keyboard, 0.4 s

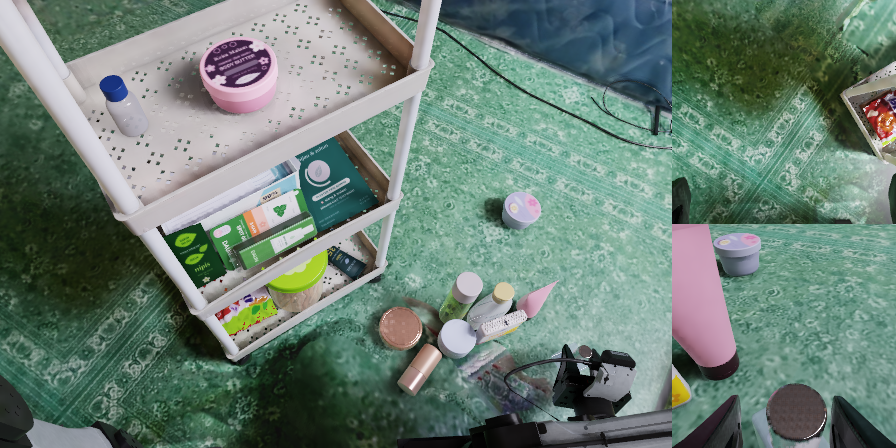R 427 861 225, 14 30 94, 99 2 -16, 44. L -442 456 285, -1 89 46, 100 -2 6, 98. Camera 945, 0 87 49, 100 0 0

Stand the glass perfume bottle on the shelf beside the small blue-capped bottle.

R> f1 x5
